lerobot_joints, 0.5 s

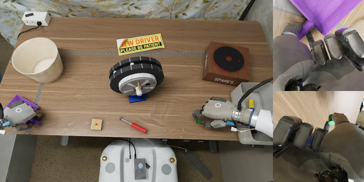R joints -86 -88 0 -100 -32 41 -9, 359 -268 67, -5 16 -99, -76 -65 -6, 13, tips -31 -161 230, -31 -183 232, -9 -152 134, 12 -153 130, 32 -156 123. L joints 98 65 -26 -91 61 -41 8, 371 482 23, 10 25 -96, 92 -38 -1, 15, tips -50 156 225, -51 182 227, -23 155 128, -2 156 126, 18 165 120. Camera 163 4 823, 41 0 -91, 0 -100 0
{"right_j1.pos": -86.3, "right_j2.pos": -88.1, "right_j3.pos": 0.2, "right_j4.pos": -100.3, "right_j5.pos": -31.9, "right_j6.pos": 40.8, "right_j7.pos": -9.1, "right_grip.pos": 14, "right_thumb_x.pos": -30.8, "right_thumb_y.pos": -161.4, "right_thumb_z.pos": 230.5, "right_index_x.pos": -30.9, "right_index_y.pos": -183.5, "right_index_z.pos": 231.6, "right_middle_x.pos": -9.5, "right_middle_y.pos": -151.8, "right_middle_z.pos": 134.0, "right_ring_x.pos": 12.0, "right_ring_y.pos": -153.2, "right_ring_z.pos": 129.6, "right_little_x.pos": 32.1, "right_little_y.pos": -156.1, "right_little_z.pos": 123.2, "left_j1.pos": 98.0, "left_j2.pos": 65.2, "left_j3.pos": -26.4, "left_j4.pos": -91.4, "left_j5.pos": 61.1, "left_j6.pos": -41.2, "left_j7.pos": 8.2, "left_grip.pos": 16, "left_thumb_x.pos": -49.6, "left_thumb_y.pos": 155.9, "left_thumb_z.pos": 225.1, "left_index_x.pos": -50.9, "left_index_y.pos": 181.7, "left_index_z.pos": 226.7, "left_middle_x.pos": -23.1, "left_middle_y.pos": 155.5, "left_middle_z.pos": 127.6, "left_ring_x.pos": -2.2, "left_ring_y.pos": 156.3, "left_ring_z.pos": 126.0, "left_little_x.pos": 18.4, "left_little_y.pos": 164.5, "left_little_z.pos": 119.5}

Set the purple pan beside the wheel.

{"right_j1.pos": -75.1, "right_j2.pos": -80.4, "right_j3.pos": -6.5, "right_j4.pos": -94.6, "right_j5.pos": -33.8, "right_j6.pos": 47.7, "right_j7.pos": -1.1, "right_grip.pos": 0, "right_thumb_x.pos": -30.8, "right_thumb_y.pos": -161.3, "right_thumb_z.pos": 230.5, "right_index_x.pos": -30.9, "right_index_y.pos": -183.4, "right_index_z.pos": 231.6, "right_middle_x.pos": -9.5, "right_middle_y.pos": -151.8, "right_middle_z.pos": 134.0, "right_ring_x.pos": 12.0, "right_ring_y.pos": -153.2, "right_ring_z.pos": 129.6, "right_little_x.pos": 32.1, "right_little_y.pos": -156.1, "right_little_z.pos": 123.2, "left_j1.pos": 98.0, "left_j2.pos": 65.2, "left_j3.pos": -26.4, "left_j4.pos": -91.4, "left_j5.pos": 61.1, "left_j6.pos": -41.2, "left_j7.pos": 8.2, "left_grip.pos": 0, "left_thumb_x.pos": -49.6, "left_thumb_y.pos": 155.9, "left_thumb_z.pos": 225.1, "left_index_x.pos": -50.8, "left_index_y.pos": 181.6, "left_index_z.pos": 226.6, "left_middle_x.pos": -23.1, "left_middle_y.pos": 155.5, "left_middle_z.pos": 127.6, "left_ring_x.pos": -2.2, "left_ring_y.pos": 156.3, "left_ring_z.pos": 126.0, "left_little_x.pos": 18.4, "left_little_y.pos": 164.5, "left_little_z.pos": 119.5}
